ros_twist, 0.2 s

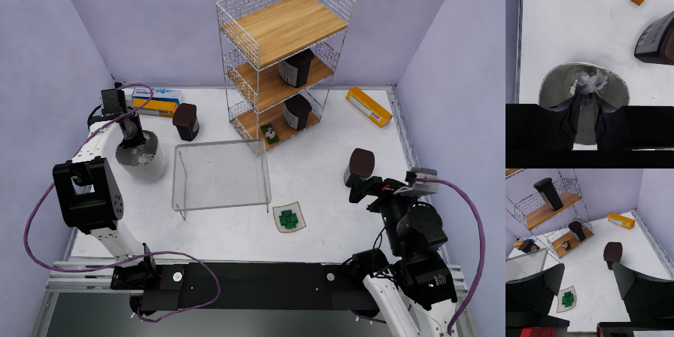R 182 -292 286, 100 2 -9, -1 -96 -27, 91. L 411 384 119, 53 14 -83, 25 -97 1, 18. Camera -156 -10 940, 49 2 -87, 0 -100 -2

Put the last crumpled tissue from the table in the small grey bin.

right_twist: {linear: {x: 0.000, y: 0.000, z: 0.000}, angular: {x: 0.00, y: 0.00, z: 0.00}}
right_gripper: {position: 0.091}
left_twist: {linear: {x: -0.005, y: 0.000, z: -0.049}, angular: {x: -0.02, y: 0.10, z: -0.01}}
left_gripper: {position: 0.012}
